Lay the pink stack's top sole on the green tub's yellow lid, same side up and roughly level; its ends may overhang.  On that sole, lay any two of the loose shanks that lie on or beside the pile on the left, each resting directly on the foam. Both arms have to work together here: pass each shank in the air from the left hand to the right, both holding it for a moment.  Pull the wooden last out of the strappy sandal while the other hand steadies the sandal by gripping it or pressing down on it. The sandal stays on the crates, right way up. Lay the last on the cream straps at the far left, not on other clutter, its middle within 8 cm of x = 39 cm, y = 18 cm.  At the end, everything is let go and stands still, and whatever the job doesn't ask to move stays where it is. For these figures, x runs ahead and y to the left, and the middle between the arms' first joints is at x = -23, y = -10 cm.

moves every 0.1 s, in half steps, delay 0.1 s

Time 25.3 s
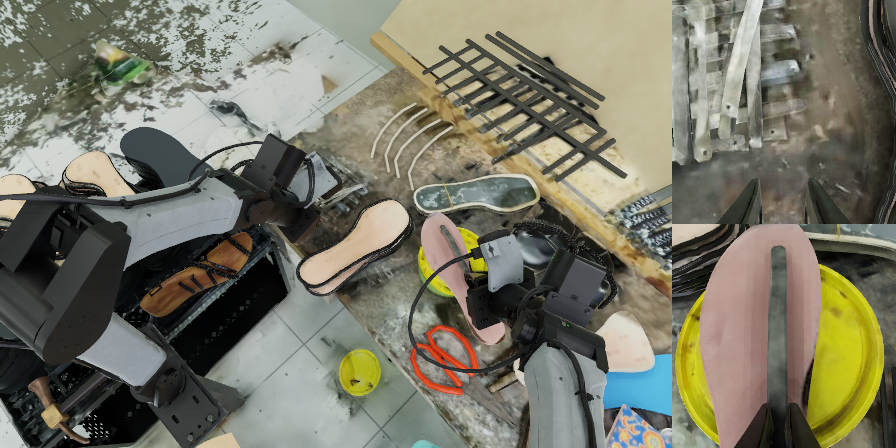C565 R554674305475574562593502535009 L490684337541587528561497421023

R503504516 L495496515510496502500
R505504514 L495496515510496502500
R505504514 L495496515510496502500
R505504514 L495496515510496502500
R505504514 L495496515510496502500
R505504514 L496496514507496502500
R505504514 L497496511506498500500
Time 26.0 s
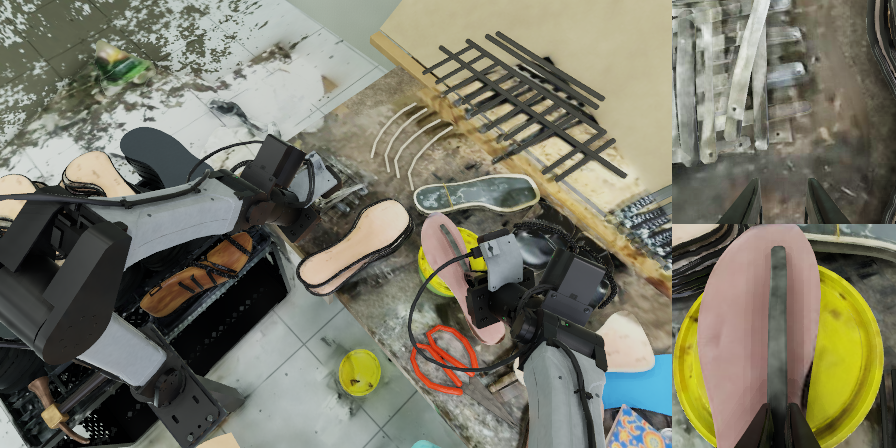C565 R554674305475574562593502535009 L490684338540587530561499421023

R505504514 L498496507
R505504514 L500496506
R504504513 L498498504
R502502509 L498498504
R500500506 L498498504
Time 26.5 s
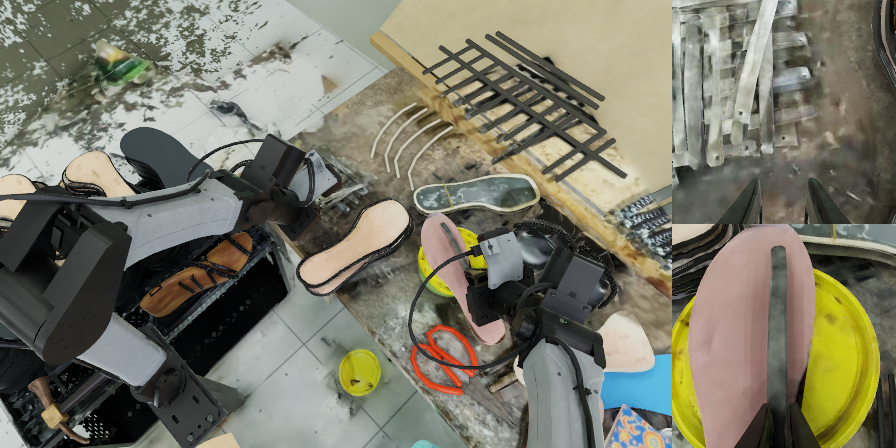C565 R555675307475574563593501536009 L490683339540586531562500421023

L497498503
L497498503
L497498503
hold
hold
hold
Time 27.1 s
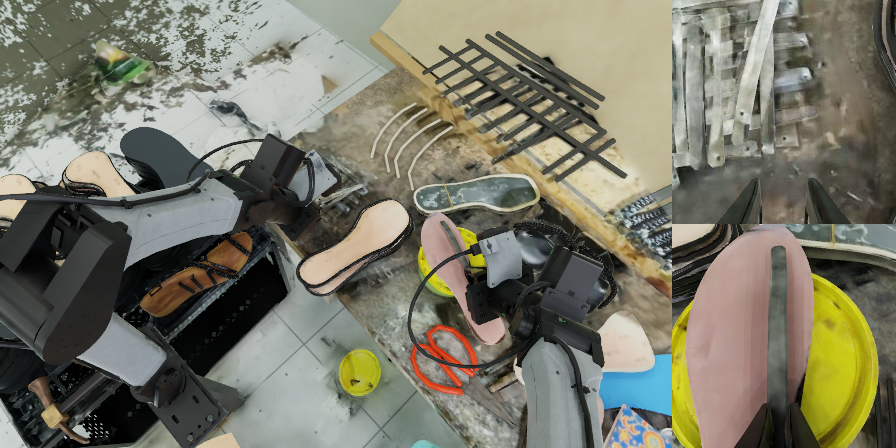C565 R555675307475573564593500536009 L490683339540586532562500421023

hold
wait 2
R500500500500500500514 L503508503
R500500500500500500511 L505520506501498501500
R499484496501494501508 L505532509
R497470494503490503500 L507544510499496501500
